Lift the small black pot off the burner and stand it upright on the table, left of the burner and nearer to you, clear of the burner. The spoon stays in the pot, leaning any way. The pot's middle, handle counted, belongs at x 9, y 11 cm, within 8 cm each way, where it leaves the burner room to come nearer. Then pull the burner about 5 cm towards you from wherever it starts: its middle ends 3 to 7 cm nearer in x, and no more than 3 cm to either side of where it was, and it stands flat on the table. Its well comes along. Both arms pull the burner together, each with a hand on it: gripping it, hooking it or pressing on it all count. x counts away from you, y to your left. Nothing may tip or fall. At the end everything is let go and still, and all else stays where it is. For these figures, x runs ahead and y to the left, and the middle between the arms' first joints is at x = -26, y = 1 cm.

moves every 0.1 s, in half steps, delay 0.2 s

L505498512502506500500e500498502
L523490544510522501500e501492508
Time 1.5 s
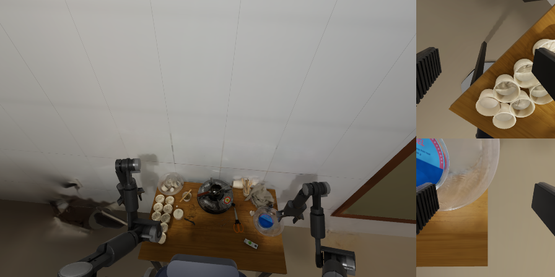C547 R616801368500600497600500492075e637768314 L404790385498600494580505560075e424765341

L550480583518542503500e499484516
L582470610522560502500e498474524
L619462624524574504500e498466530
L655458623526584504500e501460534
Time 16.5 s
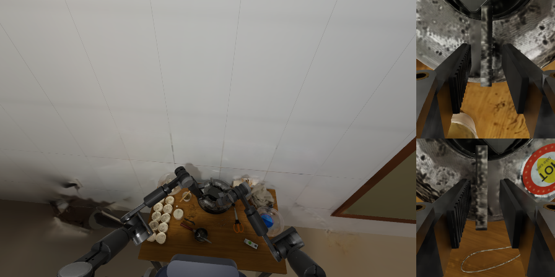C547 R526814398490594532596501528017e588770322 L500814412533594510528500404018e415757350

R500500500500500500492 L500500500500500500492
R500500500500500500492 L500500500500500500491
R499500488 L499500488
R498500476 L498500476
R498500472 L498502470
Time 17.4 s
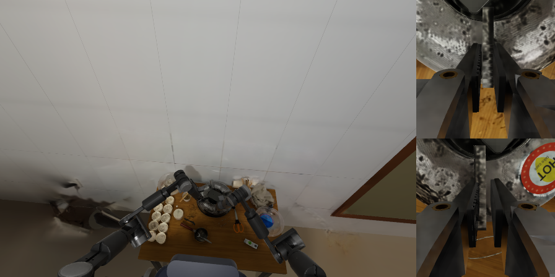C547 R526814392490594532596500528009e590772321 L499814405533594510528500404009e412761348

R496500474e518502501 L498500474
R503500480 L498500478
R501500482 L499500482
R499500490502500500530 L499502490500500500529
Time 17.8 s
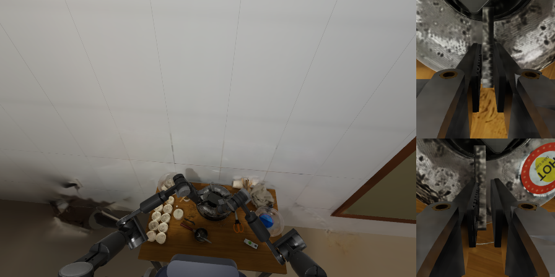C547 R525814387490594532596501528009e592773320 L499814401533594510528500404009e409762347

R500500498500500500530 L500500496500500500529
R500500500500500500526 L500500500500500500525
R500500500500500500507 L500500500500500500507
hold
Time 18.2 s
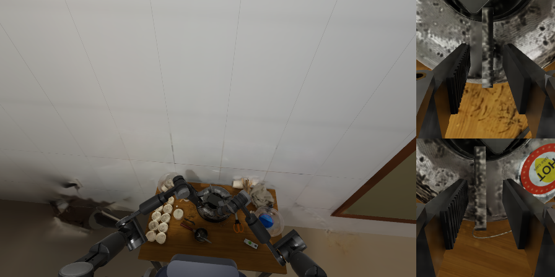C547 R525814385490594533596500528034e592773319 L499814399533594510529500404032e409763347

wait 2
R500488498 L496488500
R502476494 L494478498
R502470494e509484517 L494472498
R500470496e511482519 L494470498
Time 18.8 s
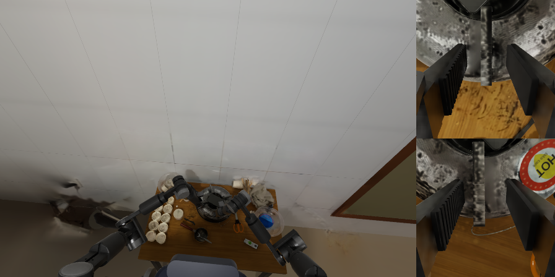C547 R526813384491594532596500528037e593773319 L498813398533594510528500404035e409763347

R504470498 L494470500
R502480498 L496478500
R502480496 L496478500
R502474494 L494474498
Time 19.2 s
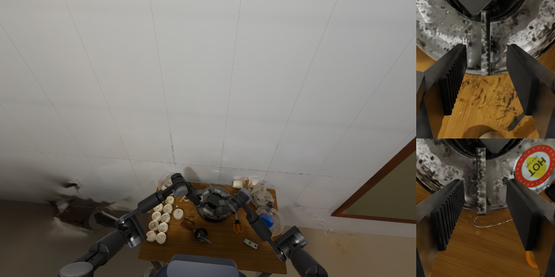C547 R526807383490594532596500528037e593770322 L497807398533594510528500404035e408761348

R502470494e509480519 L494470500
R500470496e512478521 L494470500
R504470498 L492472501
R502478498 L494480500
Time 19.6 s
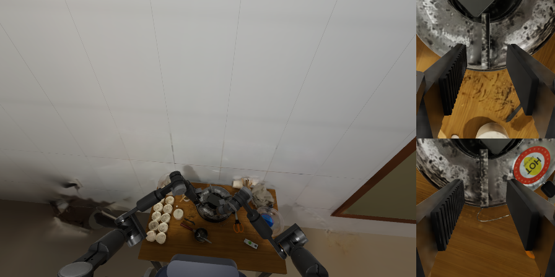C547 R526801382490594532596501528037e594768325 L496802398533594510529500404035e408759350

R500490500 L498490500
hold
hold
hold
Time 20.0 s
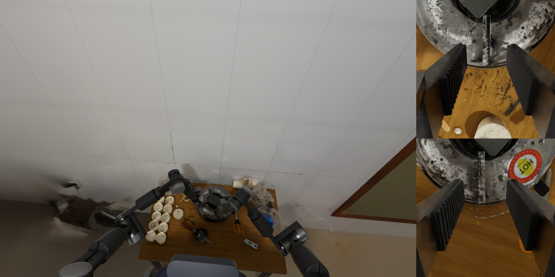C547 R527799381491594532596500528037e594766327 L495799398533594510529500404035e408758350

hold
hold
hold
hold
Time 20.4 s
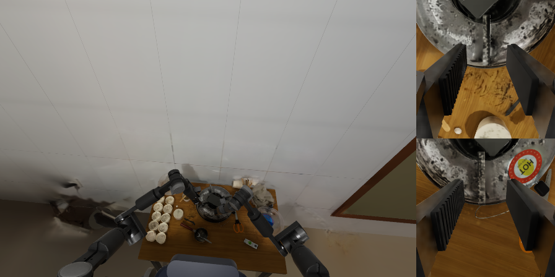C547 R527799381491594532596500528037e594766327 L495799398533594510529500404035e408758350

hold
hold
hold
hold
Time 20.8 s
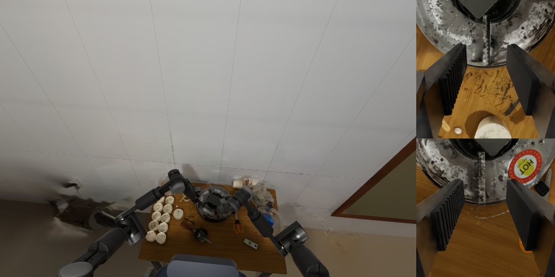C547 R527799381491594532596500528037e594766327 L495799398533594510529500404035e408758350

hold
hold
